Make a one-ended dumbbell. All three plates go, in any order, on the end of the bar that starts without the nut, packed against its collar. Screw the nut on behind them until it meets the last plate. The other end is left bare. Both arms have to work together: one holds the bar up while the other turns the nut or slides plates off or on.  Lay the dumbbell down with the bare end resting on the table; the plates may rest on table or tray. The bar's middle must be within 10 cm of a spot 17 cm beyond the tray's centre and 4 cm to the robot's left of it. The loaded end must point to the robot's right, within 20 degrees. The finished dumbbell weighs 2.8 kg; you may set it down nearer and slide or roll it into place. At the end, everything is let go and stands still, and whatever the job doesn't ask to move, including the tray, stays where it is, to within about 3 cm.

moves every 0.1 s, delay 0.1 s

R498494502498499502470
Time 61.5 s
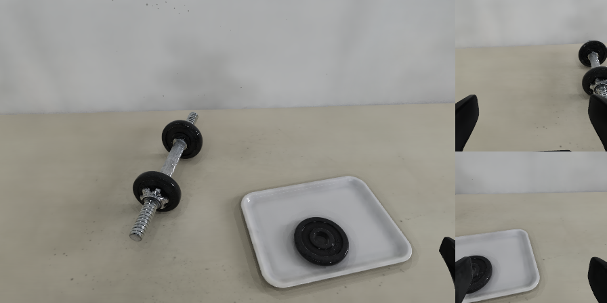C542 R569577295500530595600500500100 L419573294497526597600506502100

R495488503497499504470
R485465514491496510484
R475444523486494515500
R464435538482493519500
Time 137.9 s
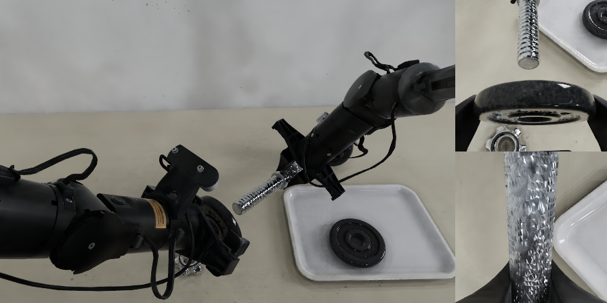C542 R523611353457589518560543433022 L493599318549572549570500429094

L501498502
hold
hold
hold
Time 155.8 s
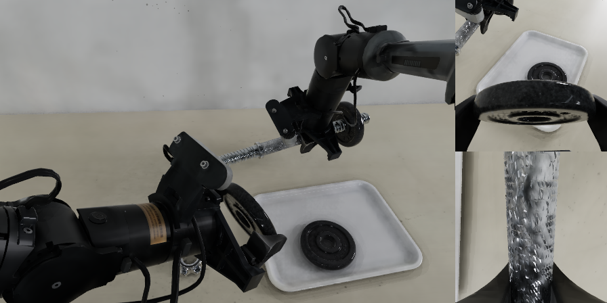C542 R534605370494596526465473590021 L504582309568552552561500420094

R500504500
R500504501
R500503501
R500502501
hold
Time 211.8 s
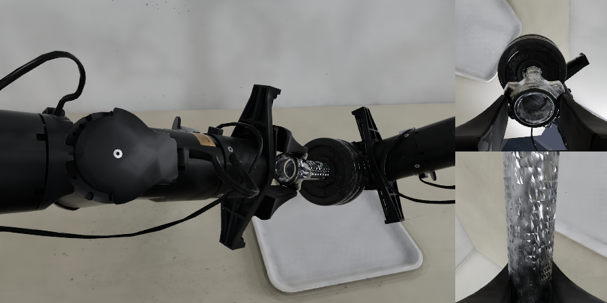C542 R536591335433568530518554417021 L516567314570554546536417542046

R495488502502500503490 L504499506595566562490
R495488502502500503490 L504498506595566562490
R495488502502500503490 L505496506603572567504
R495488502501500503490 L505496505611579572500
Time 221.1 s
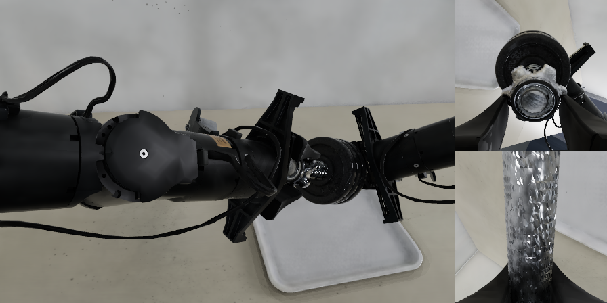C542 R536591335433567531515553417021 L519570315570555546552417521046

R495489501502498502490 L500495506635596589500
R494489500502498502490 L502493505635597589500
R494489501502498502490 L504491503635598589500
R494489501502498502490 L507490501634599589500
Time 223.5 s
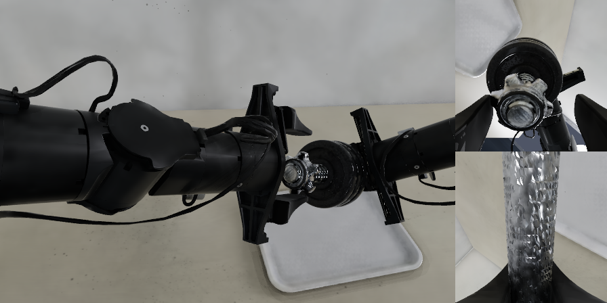C542 R536591334433568529519554418021 L520569318571553547492440580074

R496487504501502504490 L500500500411436439500
R496488504501502504490 L501500500449463465500
R497487504501502504490 L501499500477483484500
R497487504501502504490 L502499500494495495500
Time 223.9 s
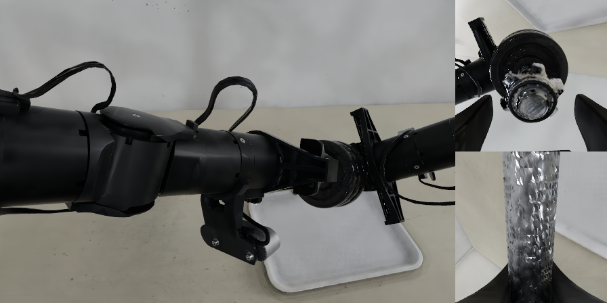C542 R536591334433568529519554418021 L519569319570552550429542556074

R496487504501502504490 L502499500
R496487504501502504490 L502499499
R496487504501502504490 L502499499
R496487504501502504490 L502499500
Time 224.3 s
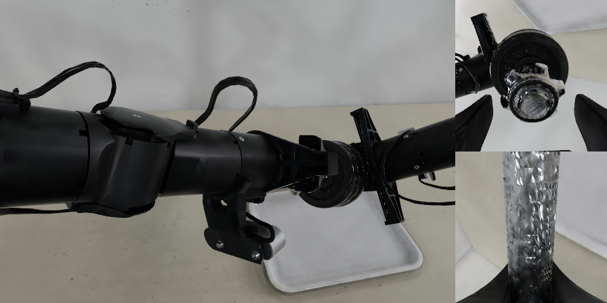C542 R536591334433568529519554418021 L519568319570552550428545553074

R496487504501502504490
R496487504501502504490
R496487504501502504490
R496487504501501504490
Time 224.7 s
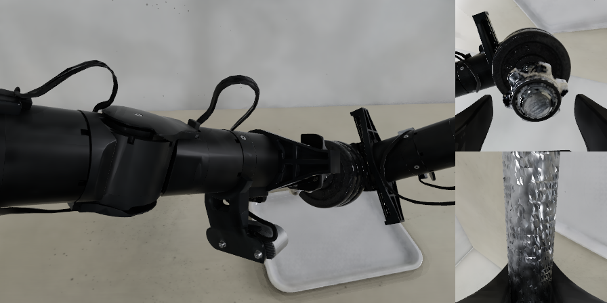C542 R536591334433568529519554418021 L520568319570551550428545553074

R496487504501502504490
R496487504501502504490
R497487504501502504490 L501501497
R496487504501502504490 L501503495500501500500
R496487504501502504490 L501503496542532529467
R496488504501501504490 L501503498585562557467
R496487504501502504490 L501503498618585580480
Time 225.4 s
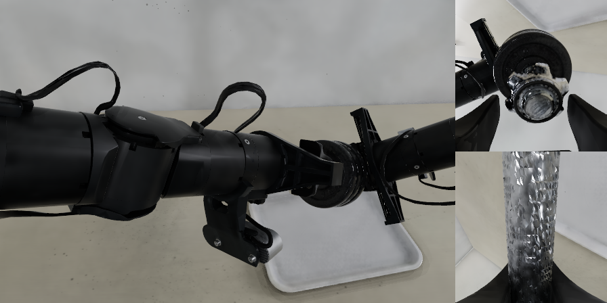C542 R536591334433568529519554418021 L520568318570551550434522571054

R496487504501502504490 L500505498629593588500
R496487503501501504490 L498504500632595589500
R496488503502500503490 L497503502633595589500
R495488502502499503490 L497500503634596588506
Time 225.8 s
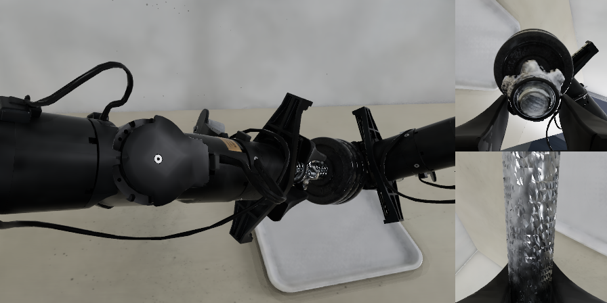C542 R536591335433568530515553417021 L521571316570556545553418520046

R494488501503498503490 L499496504635597587500
R494489501503498502490 L501492504635598586500
R494489501502498502490 L504489502634600586500
R494489502501500503490 L508488498633601586500
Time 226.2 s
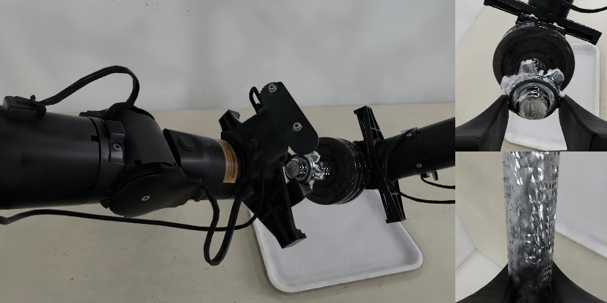C542 R537591335433568530518554418021 L518573319565557550520551416046

R494488503500501504490 L509490495632601587500
R494488504500502504490 L508494494632600588500
R495488504500502504490 L506498493619590581500
R496487505501503504490 L503502495589566561500
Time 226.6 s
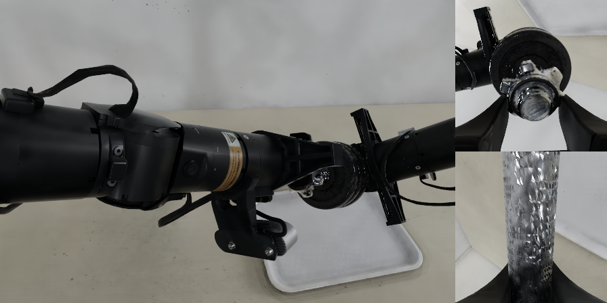C542 R536591334433568529520554418021 L521569319570551550430534563046

R496487505501503504490 L499504498555540538530
R497487505501502504490 L498505500530522521530
R496487505501502504490 L497504501471479482519
R496487505501502504490 L497504501420443448500
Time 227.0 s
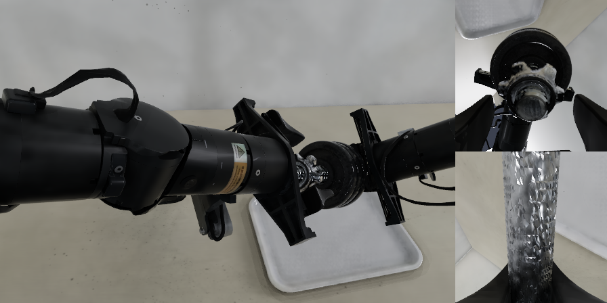C542 R536591334433568529520554418021 L523569317572552546469464588074

R496487505501502504490 L497504501382416423500
R496487505501502504490 L496505502368406415500
R496487505501502504490 L496505502364404413500
R496487505501502504490 L495506501363404413500
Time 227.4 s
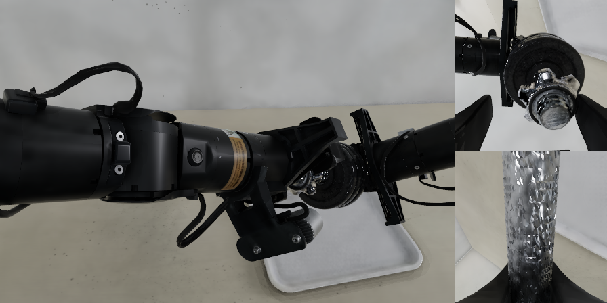C542 R536591334433568529520554418021 L522569319571551549442581501075

R496487505501502504490 L496505500363404412500
R496487505501502504490 L496505499363404412500
R496487505501502504490 L497506498363404411500
R496487505501502504490 L497505498364405411500
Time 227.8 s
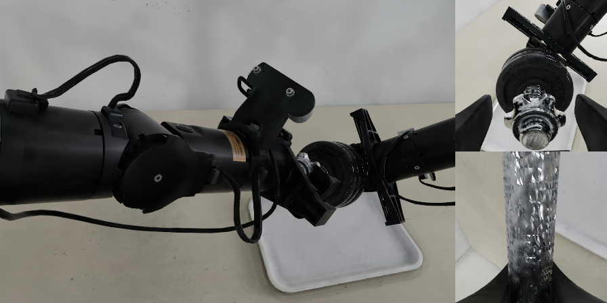C542 R536591334433568529520554418021 L521570319569554549565484426075

R496487505501502504490 L498505498364404411500
R496487505501502504490 L498505498365405411500
R496487505501502504490 L498504498365405411500
R496487505501502504490 L498503499385418424500
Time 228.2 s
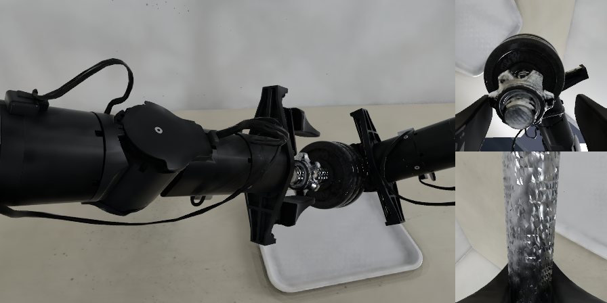C542 R536591334433568529520554418021 L522569318571553547493439579075

R496487505501502504490 L497503500409435441500
R496487505501502504490 L498503500491493494466
R496487505501502504490 L499503500561543541466
R496487505501502504490 L499503500610579573479
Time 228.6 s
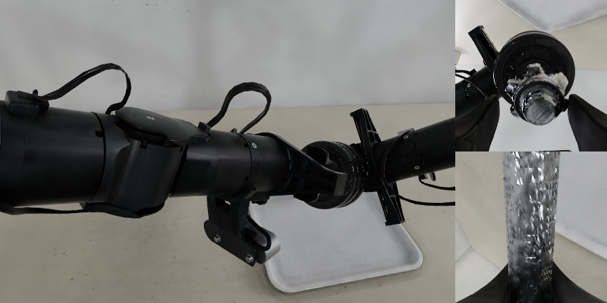C542 R536591334433568529520554418021 L522569319571552548436517575054

R496487505501502504490 L500503500628592585500
R496487504502501504490 L499503501632595588500
R496487503502500504490 L498502502633596588500
R495488502503499503490 L498500504634596588506
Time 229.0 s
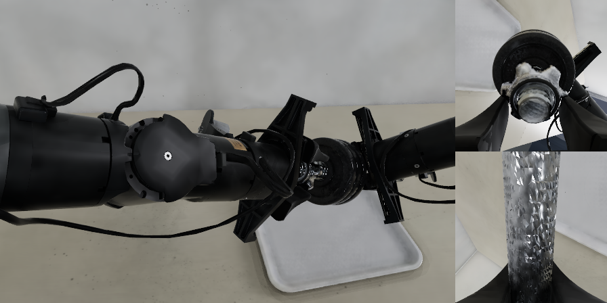C542 R537591335433568530515553417021 L523572316569556545553418520046

R494488501503498502490 L498495505635598587500
R494489501503498502490 L501491504635599586500
R493489501502498502490 L504489501634600586500
R493489501501499503490 L507488498632601586500
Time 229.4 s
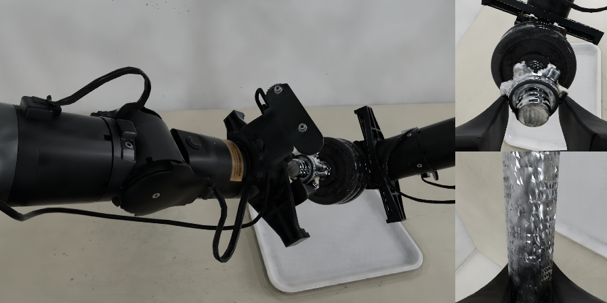C542 R537591335433568530517554418021 L519574320565557550519551416046

R494489503500501504490 L508490495632601587500
R494488504500502504490 L508493493631601588500
R495487504500502504490 L506498493620592582500
R496487505500503505490 L503502495589567561500
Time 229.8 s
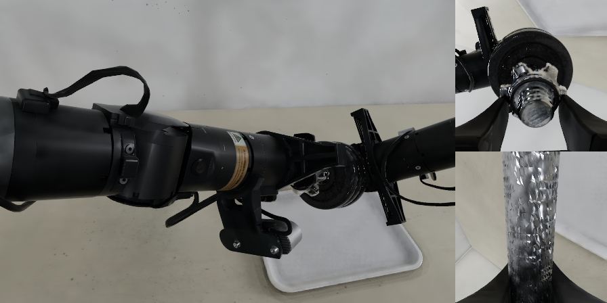C542 R536591334433568529520554418021 L522570320570552550430534563046

R496487506501503505490 L499504498554540537530
R496487505501502504490 L498505500529521521530
R497487505501502504490 L497504501470478482519
R497487505501502504490 L497504501420442448500
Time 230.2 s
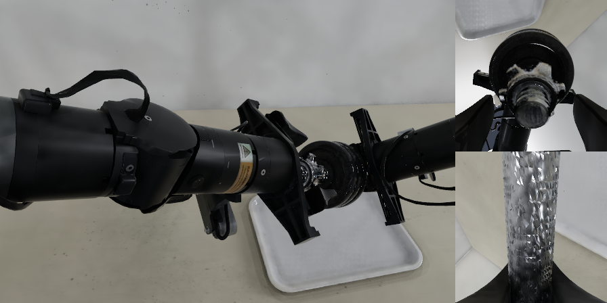C542 R536591334433568529519554418021 L524570318572552546469465588074

R497487505501502504490 L497504501382415423500
R497487505501502504490 L496504502369406415500
R497487505501502504490 L496505502365403413500
R497487505501502504490 L495506501364403413500
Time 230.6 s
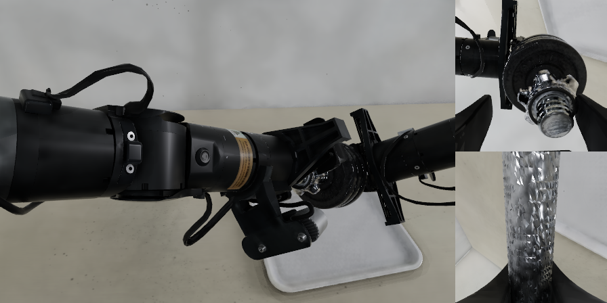C542 R536591334433568529519554418021 L523569319571551549441581500075

R497487505501502504490 L496505500364403412500
R497487505501502504490 L497505499364403412500
R497487505501502504490 L497506499364404412500
R497487505501502504490 L497505498364404411500
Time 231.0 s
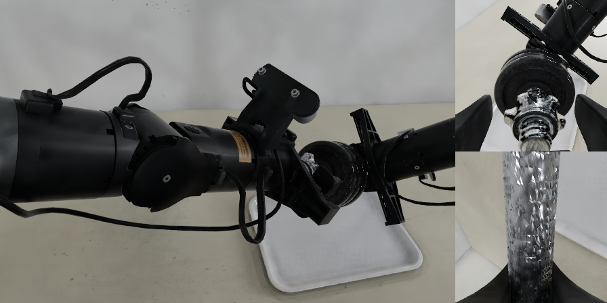C542 R536591334433568529519554418021 L523570319569554549565484426075

R497487505501502504490 L498505498364404411500
R497487505501502504490 L498505497365404411500
R497487505501502504490 L498504498365404411500
R497487505501502504490 L498504499385417425500
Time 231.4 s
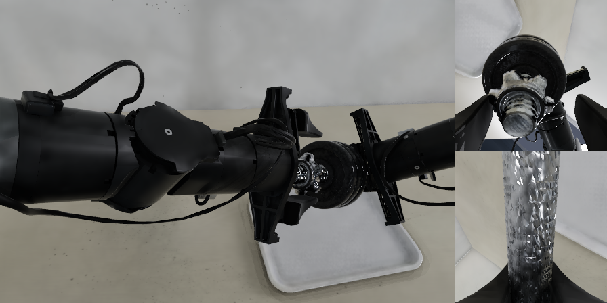C542 R536591334433568529519554418021 L523570319571553547493440579075

R497487505501502504490 L498503500409434441500
R497487505501502504490 L498503500491493494466
R497487505501502504490 L499502500561544541466
R497487505501502504490 L499502500610580573479
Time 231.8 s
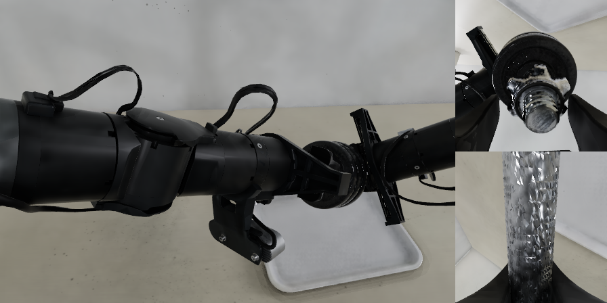C542 R536591334433568529519554418021 L523570320570552548436517575054

R497487505501502504490 L500503500627592585500
R496487505502501504490 L499504501632595588500
R496487504502500503490 L498503502633596588500
R495488503503499502490 L498500504634597588506
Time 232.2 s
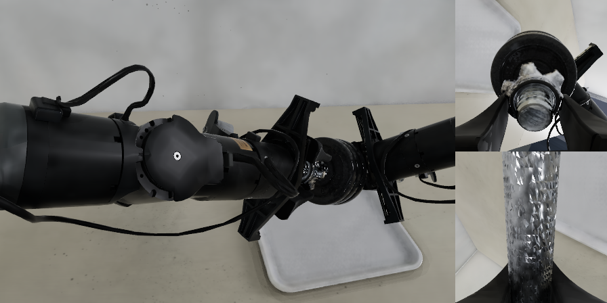C542 R536591335433567530515553416021 L524573317569556546553418520046

R495489502503498502490 L498497504634598588500
R494490501503498502490 L500493503635599587500
R494490501502498502490 L504490501634601586500
R494490502501500503490 L507490498633601586500
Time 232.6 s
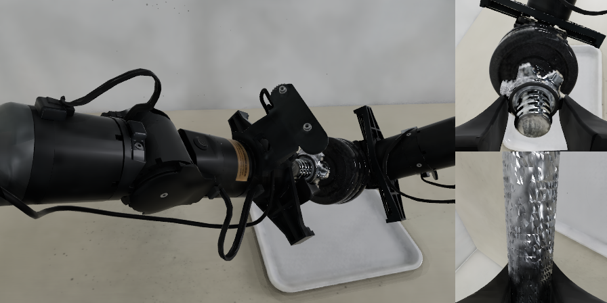C542 R537590335433567530518554418021 L521575321565557550519551416046

R494489503500501504490 L508491496632601587500
R495488503501501504490 L500500500500500500500
R494488503500501504490 L500500500500500500500
R494488503500501504490 L500502499490493494500
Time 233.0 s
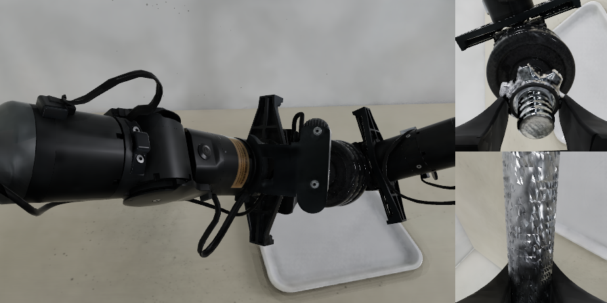C542 R537591335433568530519554418021 L521575321565556551492571430046

R494488503500501504490 L500501499493495496500
R494488503501501504490 L500501499497498498500
R494488503501501504490 L500501499498499499530
R494488503501501504490 L500501499499499500530
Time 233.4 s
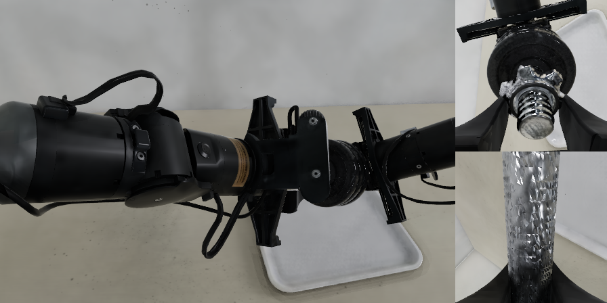C542 R537591335433568530519554418021 L521575321565557550499567426051

R494488503501501504490 L499501499499499500518
R494488503501501504490
R494488503501501504490
R494488503501501504490
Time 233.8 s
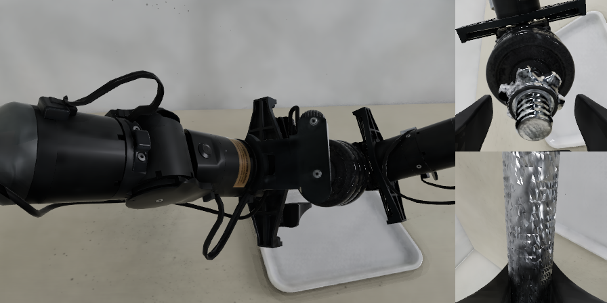C542 R537591335433568530519554418021 L521575321565557550500566425075

R494488503501501504490
R494488503501501504490
R494488503501501504490
R494488503501501504490
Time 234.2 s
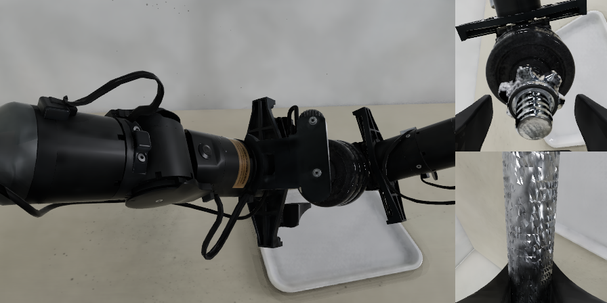C542 R537591335433568530519554418021 L521575321565557550500566425075

R494488503501501504490
R494488503501501504490
R494488503501501504490
R494488503501501504490
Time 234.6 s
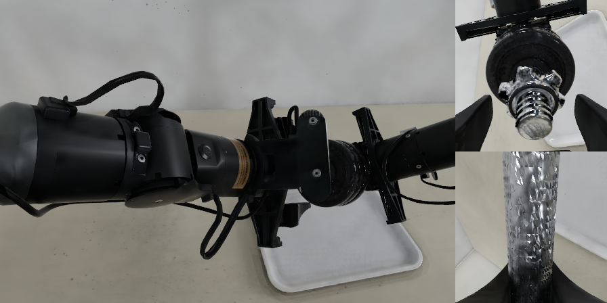C542 R537591335433568530519554418021 L521575321565557550500566425075

R495488503501501504490
R495488503501501504490
R494488503501501504490
R494488503501501504490
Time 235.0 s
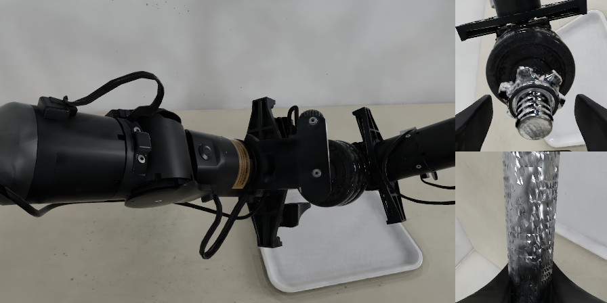C542 R537591335433568530519554418021 L521575321565557550500566425075

R494488503501501504490
R494488503501501504490
R494488503501501504490 L503495498502503499500
R494488503501501504490 L507491495505506498500
R494488503501501504490 L506491496468477473500
R494488503501501504490 L506491497430447447500
R494488503501501504490 L504493498399423428500
